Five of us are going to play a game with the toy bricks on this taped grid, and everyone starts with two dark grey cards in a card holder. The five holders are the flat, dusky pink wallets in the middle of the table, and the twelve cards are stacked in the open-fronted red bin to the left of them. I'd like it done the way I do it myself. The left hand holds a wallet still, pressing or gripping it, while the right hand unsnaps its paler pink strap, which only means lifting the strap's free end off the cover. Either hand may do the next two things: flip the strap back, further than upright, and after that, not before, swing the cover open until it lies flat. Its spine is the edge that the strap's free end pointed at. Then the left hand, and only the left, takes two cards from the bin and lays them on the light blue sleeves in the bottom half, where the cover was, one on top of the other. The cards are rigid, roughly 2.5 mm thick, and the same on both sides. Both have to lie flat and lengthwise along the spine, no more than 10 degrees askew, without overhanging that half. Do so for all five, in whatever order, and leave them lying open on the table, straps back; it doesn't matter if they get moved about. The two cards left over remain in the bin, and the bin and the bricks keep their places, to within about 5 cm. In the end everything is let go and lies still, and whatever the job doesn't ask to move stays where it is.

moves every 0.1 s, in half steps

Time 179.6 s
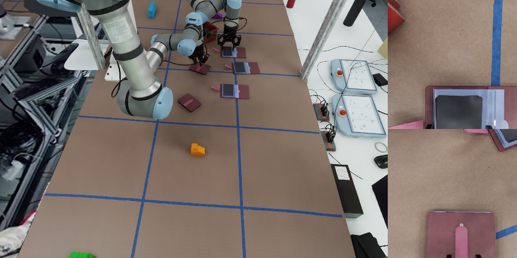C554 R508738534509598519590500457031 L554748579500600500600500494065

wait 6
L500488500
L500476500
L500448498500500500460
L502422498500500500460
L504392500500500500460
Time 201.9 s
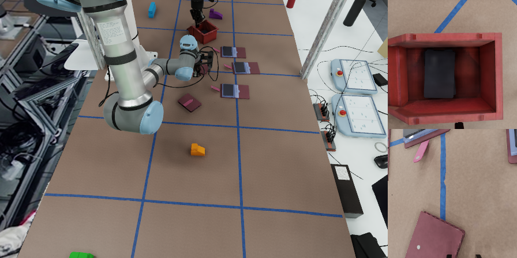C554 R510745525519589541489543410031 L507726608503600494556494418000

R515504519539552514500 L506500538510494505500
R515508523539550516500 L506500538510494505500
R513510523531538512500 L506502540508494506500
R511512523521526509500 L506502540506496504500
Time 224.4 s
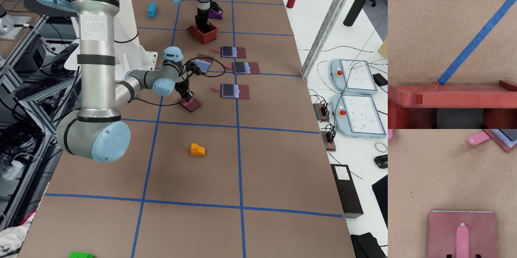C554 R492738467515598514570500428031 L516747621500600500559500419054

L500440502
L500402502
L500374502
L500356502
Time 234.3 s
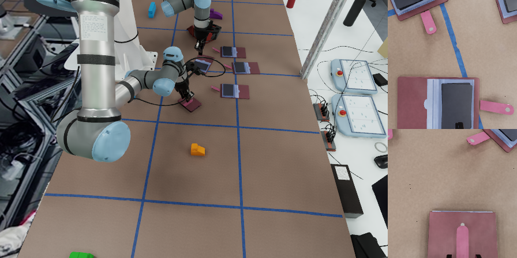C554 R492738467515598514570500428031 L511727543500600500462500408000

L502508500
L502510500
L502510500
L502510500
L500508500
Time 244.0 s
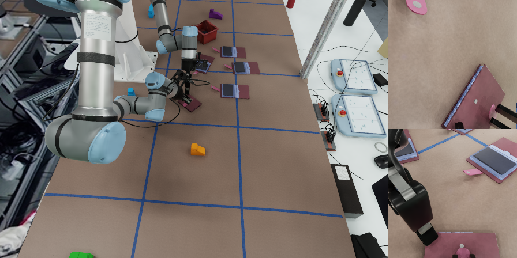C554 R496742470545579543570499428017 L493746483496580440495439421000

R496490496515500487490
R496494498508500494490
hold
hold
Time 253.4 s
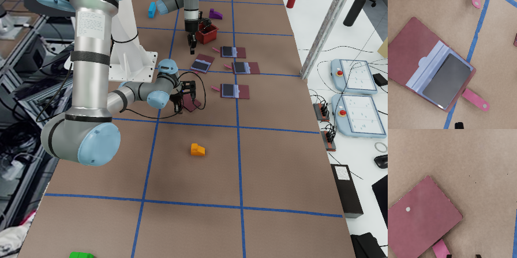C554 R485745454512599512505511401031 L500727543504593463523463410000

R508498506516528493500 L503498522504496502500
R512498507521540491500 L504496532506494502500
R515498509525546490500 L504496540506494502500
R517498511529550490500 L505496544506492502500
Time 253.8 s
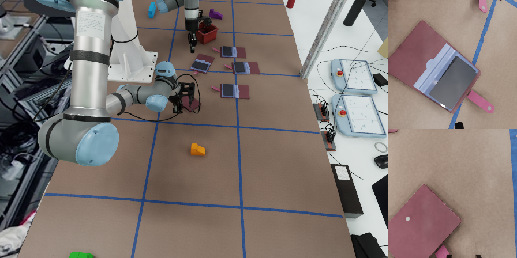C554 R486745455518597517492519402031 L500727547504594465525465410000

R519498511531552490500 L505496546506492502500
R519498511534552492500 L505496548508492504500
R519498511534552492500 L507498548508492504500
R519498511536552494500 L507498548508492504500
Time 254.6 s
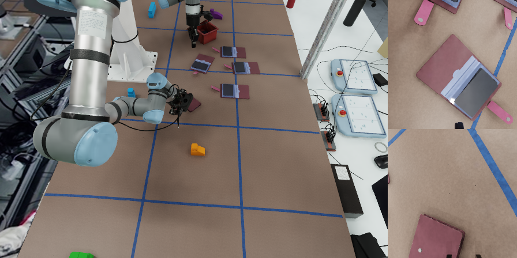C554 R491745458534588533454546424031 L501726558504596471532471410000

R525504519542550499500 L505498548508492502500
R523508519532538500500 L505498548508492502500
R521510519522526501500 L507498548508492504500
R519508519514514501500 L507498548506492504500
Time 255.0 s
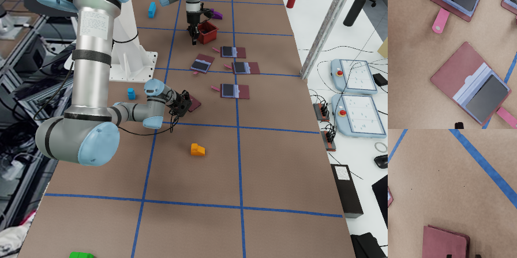C554 R493746460540583539443556440031 L502726564504597474535475410000

R519506519508508502500 L507498546506492504500
R519502519 L505498546506492502500
R521500519 L505498546506492502500
R519494517 L505500546508494502500
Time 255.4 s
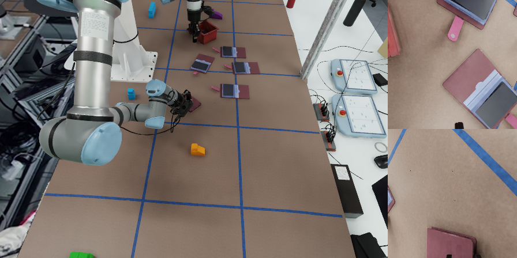C554 R495746462541582540441557443031 L503725569504597477538477410000

R517490515 L505500548508494502500
R515484511 L505500548508494502500
R513480511 L505500548508492502500
R511476511 L505500546506492502500
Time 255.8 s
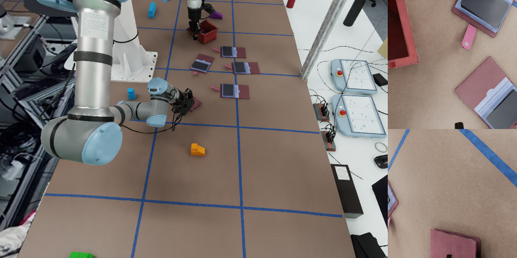C554 R497745463541582540441557443031 L504725575504598481541481411000

R511474509 L505500546506492504500
R509470511 L505500546506492504500
R509468513 L505500546506492504500
R511466515 L505500546506492502500
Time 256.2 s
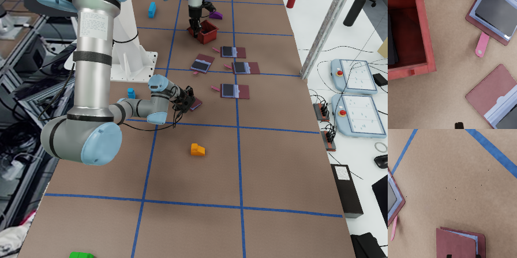C554 R498742464541582540441557443031 L504725581503599483544484412000

R511464515 L505500546508492502500
R513466517 L505500546508492502500
R515466517 L505500546508492502500
R517468521 L505500546506492502500
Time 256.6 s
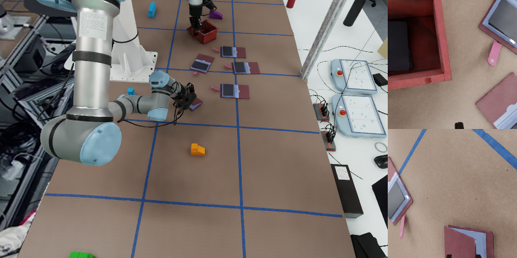C554 R499738466541582540441557443031 L505725587503599487547487413000

R517468523 L505500546506492502500
R520470525 L505500546506494502500
R520472527 L505500546506494504500
R522474529 L505500546506494504500
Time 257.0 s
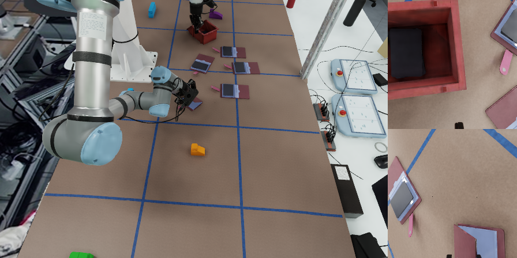C554 R500735468541582540441557443031 L505725592503599489549489414000

R522476529 L505500546508492504500
R522478531 L505500546508492502500
R522480531 L505500546508492502500
R524484533 L505500546506492502500
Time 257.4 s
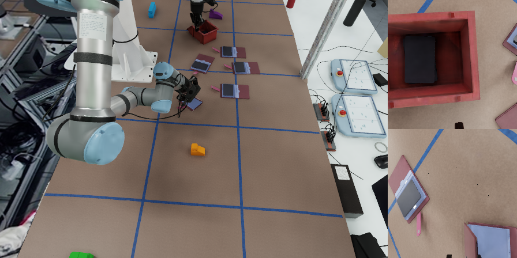C554 R503733472541582540441557443031 L506725597502600492552492415000

R526486532 L505500546506492502500
R526490532 L505500546506492502500
R528492530 L505500546506492502500
R528494528 L505502546506492502500
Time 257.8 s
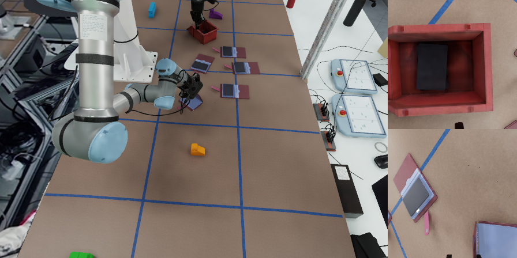C554 R506731476541582540441557443031 L507725603501600495555495417000

R528496528 L505502546508492504500
R528496528 L505502546508492504500
R528496528 L505502546508494504500
R528498528 L505502546506494502500
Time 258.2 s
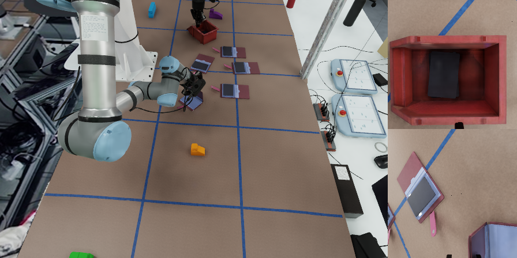C554 R509731479541582540441557443031 L507726609500600499558499418000

R528502530498500500500 L505502546
R528504530496500502500 L505502544
R526508529494500502500 L504500540
R526510529494500504500 L504500528
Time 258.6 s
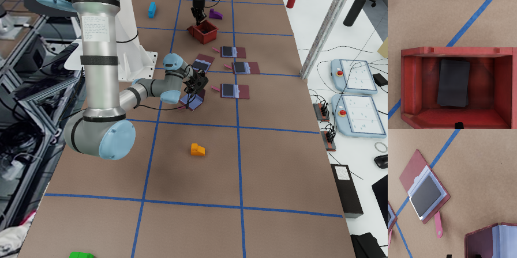C554 R512732483540583539441556442031 L508726614500600500559500419000

R526510527494500504500 L503500518
R526512525494500504500 L501500510
R525514523494500506500
R523514521494500504500
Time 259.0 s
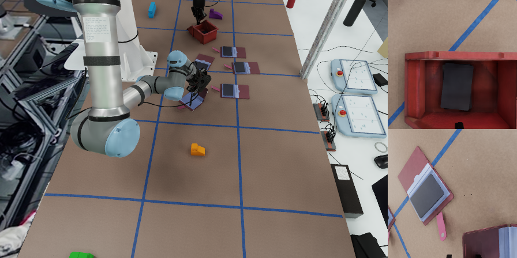C554 R514733486538585537440553441031 L508726616500600500559500419000

R521514517496500504500
R515500509
R510488503
R508478500
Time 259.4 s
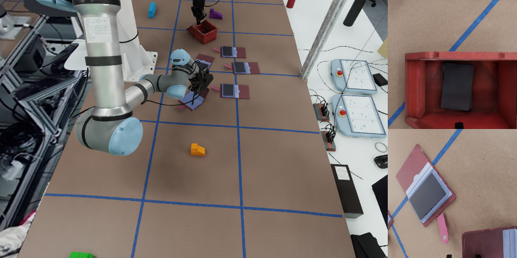C554 R516734487537586536439552440031 L508726616500600500559500419000

R506472500
R504470500
R504470500
R502472500
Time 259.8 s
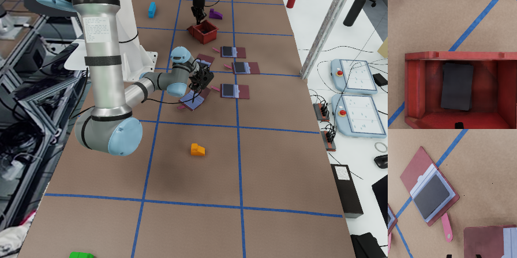C554 R516731487537586536439552440031 L508726616500600500559500419000

R502474500
R502476500
R502478498500500500540
R502480498500500500540
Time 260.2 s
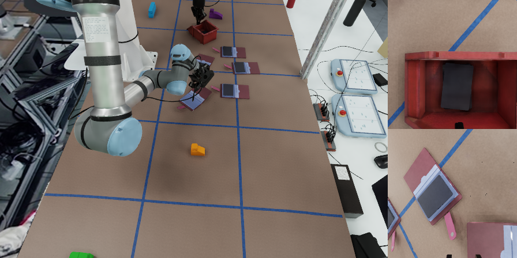C554 R516729487537586536439551440031 L508726616500600500559500419000

R502482498500500500540
R502482500500500500540
R502484500500500500540
R502486500500500500532
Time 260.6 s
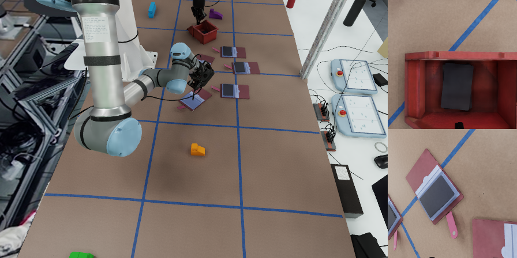C554 R516727487537586536439551440070 L508726616500600500559500419000

R502486500500500500517
R504488500500500500516
R504488500500500500511
R504488500
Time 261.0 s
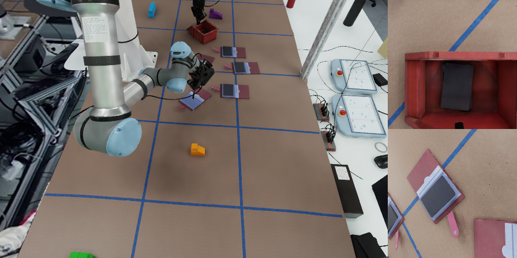C554 R516726487536586536439551440087 L508726616500600500559500419000

R502488500
R502488500
R502488500
R502488500
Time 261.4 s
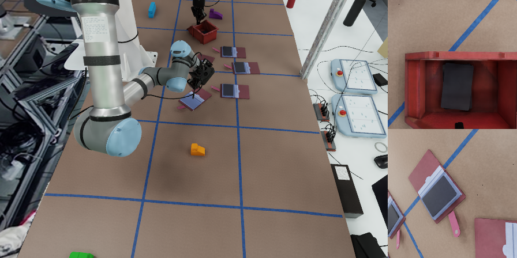C554 R516725487536586536439551440087 L508726616500600500559500419000

R502488498
R502488500
R502490500
R502492500
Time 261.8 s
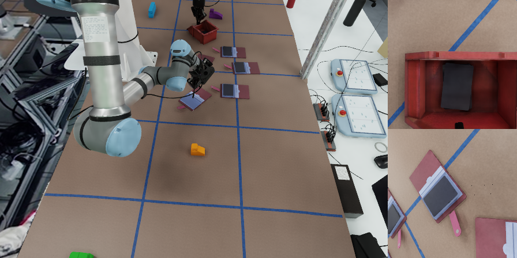C554 R516724487536586536439551440087 L508726616500600500559500419000

R502494500
R502494500
R502496498
R502496498
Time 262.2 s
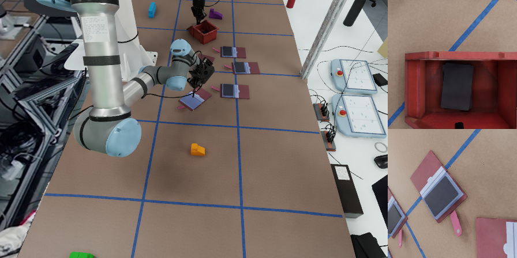C554 R516723487536586536439551440087 L508726616500600500559500419000

hold
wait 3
R496506472498500500500
R480518401492498504500
R452526309487494511500
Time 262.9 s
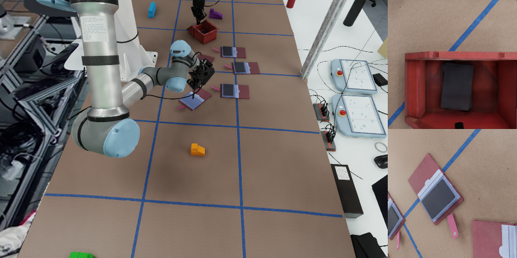C554 R516724483536587535438550439087 L508726616500600500559500419000

R419526220481492517500
R427518258483494515500
R404506233481494517500
R424498308487496513500
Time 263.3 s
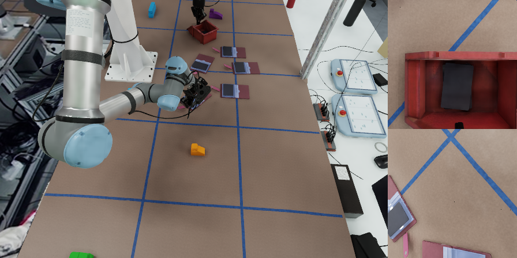C554 R507726452529591529437541434087 L508726616500600500559500419000

R412490305489496513500
R422486338491496513500
R441488381494496508500
R459492424496498506500
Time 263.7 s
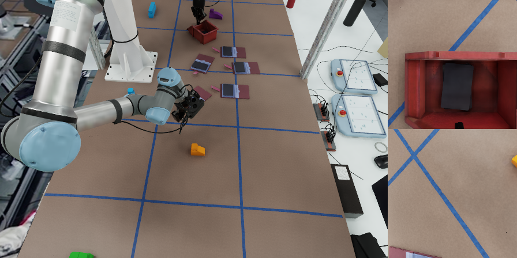C554 R498725432524594526436535431087 L508726616500600500559500419000

R478494459
R489498481
R496498492
R498500496
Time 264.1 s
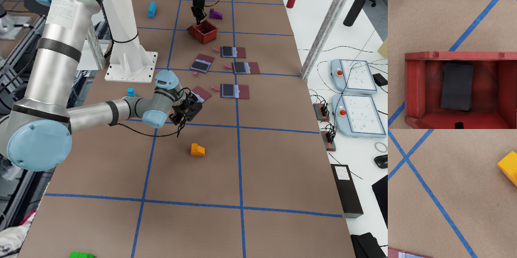C554 R496725429523594525436534431087 L508726616500600500559500419000

hold
hold
hold
L510504505500500500540
L519508513500502500540
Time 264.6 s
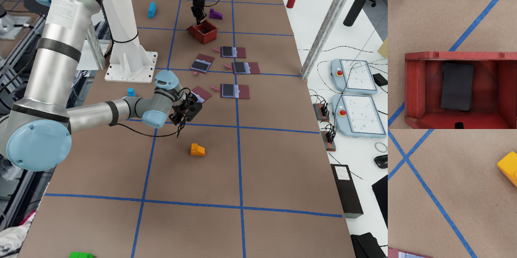C554 R496725428523594525436534431087 L508726616500600500559500419000

L523510515500502500540
L527512520500502500540
L529516522500502500540
L527516520500502500540
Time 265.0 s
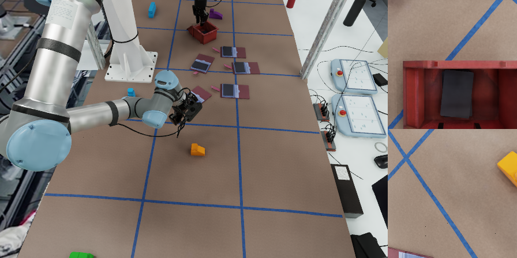C554 R496725428523594525436534431087 L511728618500600500558500419040

L525522519500502500526
L525528519500504500525
L521526515500504500520
L517532511500502500508
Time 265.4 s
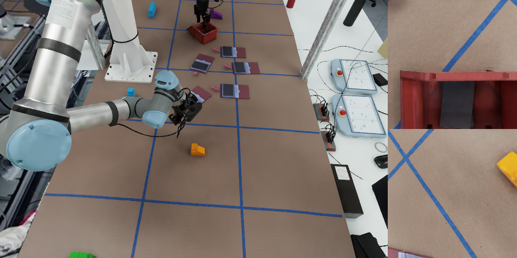C554 R496725428523594525436534431087 L514731620500600500557500418065

L513536509
L510534505
L508536506
L504536504
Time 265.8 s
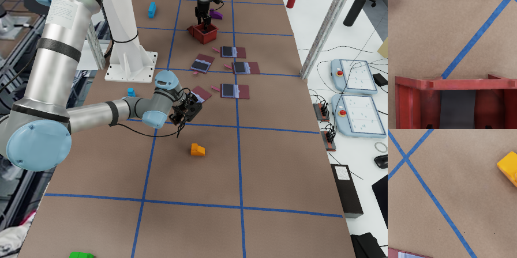C554 R496725428523594525436534431087 L515735621500600500557500418065

L504536502
L502536502
L502534500
L502532500
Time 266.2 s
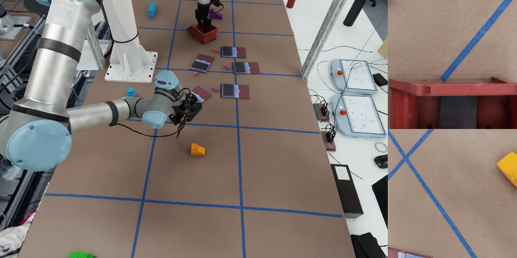C554 R496725428523594525436534431087 L515739622500600500557500418065

L502528500
L500524500
L500520500
L500518500
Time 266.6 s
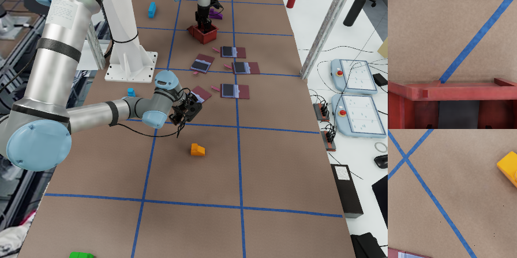C554 R496725428523594525436534431087 L516742622500600500557500418065

L500518500
L500516500
L500516500
L500514500
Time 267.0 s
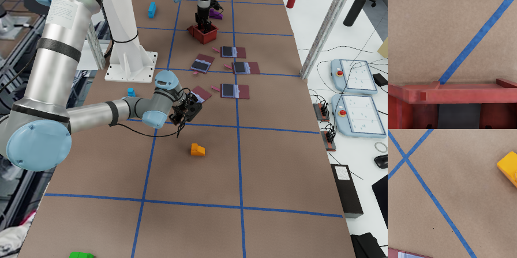C554 R496725428523594525436534431087 L516744622500600500557500418065

L500514500
L500512500
L500510500
L500510500
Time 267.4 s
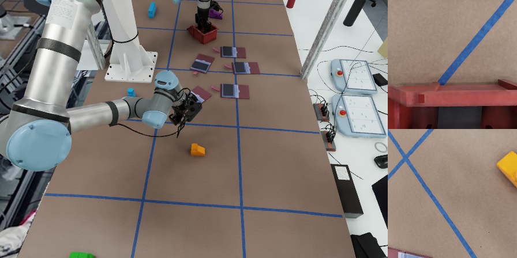C554 R496725428523594525436534431087 L516746622500600500557500418065

L500508500
L500508500
L502508500
L502508500
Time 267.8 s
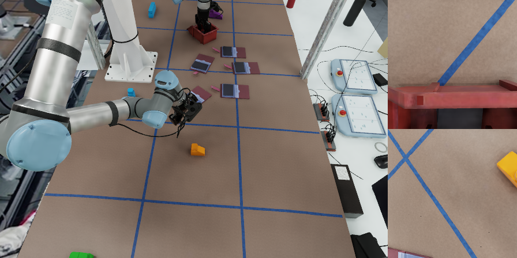C554 R496725428523594525436534431087 L516747622500600500557500418065

L502508500
L500508500
L500508500
L500508500
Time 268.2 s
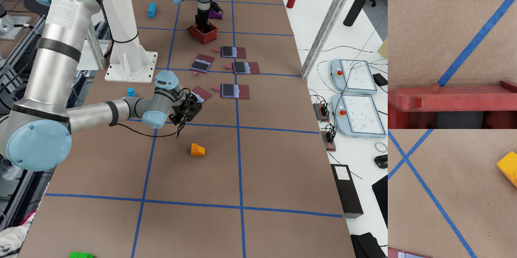C554 R496725428523594525436534431087 L516747622500600500557500418065

L500508500
L500506500
hold
hold
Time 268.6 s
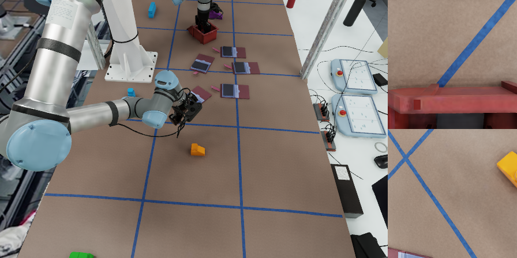C554 R496725428523594525436534431087 L516748622500600500557500418065

hold
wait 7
L500500500500500500460
L500500500500500500460
L500500500500500500460
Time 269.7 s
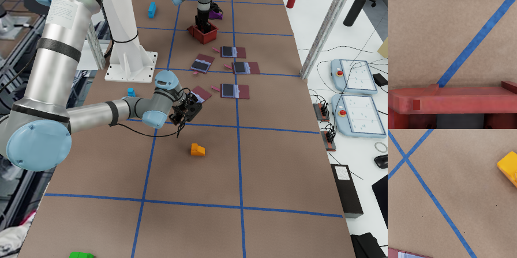C554 R496725428523594525436534431087 L516749622500600500557500418060

hold
L500500500500500500460
L500500500500500500460
L500500500500500500460
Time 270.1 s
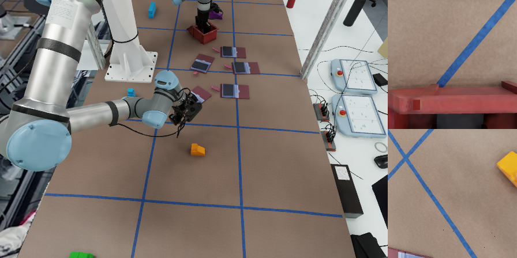C554 R496725428523594525436534431087 L516749622500600500557500418054

L500500500500500500460
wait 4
L500488500
L500476500
L500432500
L500392500
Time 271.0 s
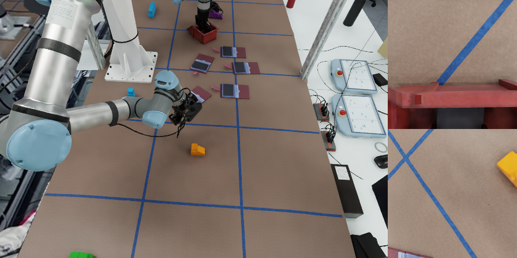C554 R496725428523594525436534431087 L516745621500600500557500418054

L500360502
L500340502
L500328502
L500324502
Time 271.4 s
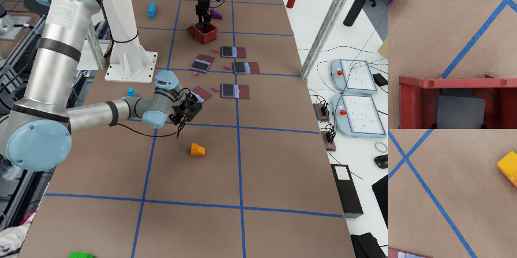C554 R496725428523594525436534431087 L516730621500600500557500418054

L500320504
L500320502
L500362502
L500406502
